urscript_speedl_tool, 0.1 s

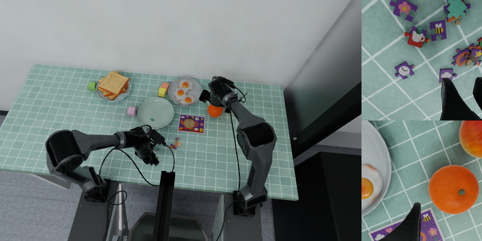R 180 878 543, 12 97 22, 88 0 -48, 99. L -134 941 305, -3 100 0, 76 2 -65, 26. Camera 979, 2 89 46, 100 -2 0

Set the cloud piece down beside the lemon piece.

speedl(in_tool([0.000, 0.000, 0.000, 0.00, 0.00, 0.00]), a=5) # right
rq_move(0) # right
speedl(in_tool([-0.008, -0.011, 0.028, 0.00, 0.02, 0.04]), a=5) # left
rq_move(186) # left
